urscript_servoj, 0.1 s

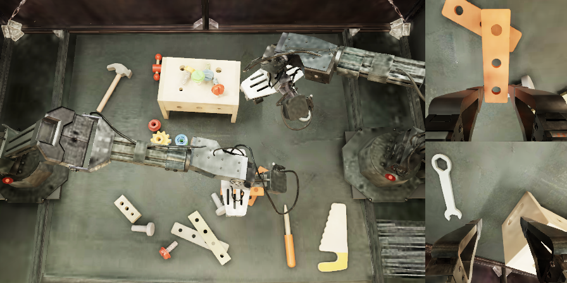R joints -26 -1 18 1 71 -142, 150 -150 138, 1 2 -100, -45 89 1, 54. L joints -8 42 -31 -1 80 -7, -71 -58 58, 0 2 -100, -100 2 0, 30. Camera -221 -16 932, 30 0 -95, 0 -100 0
servoj([-0.4467, -0.0127, 0.3143, 0.0113, 1.2305, -2.4830]) # right
rq_move(5) # right
servoj([-0.1371, 0.7351, -0.5484, -0.0102, 1.3891, -0.1211]) # left
rq_move(116) # left

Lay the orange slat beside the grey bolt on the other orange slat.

servoj([-0.5567, 0.0007, 0.3568, 0.0160, 1.1940, -2.5934]) # right
rq_move(0) # right
servoj([-0.1133, 0.8349, -0.7131, -0.0062, 1.4335, -0.1026]) # left
rq_move(255) # left
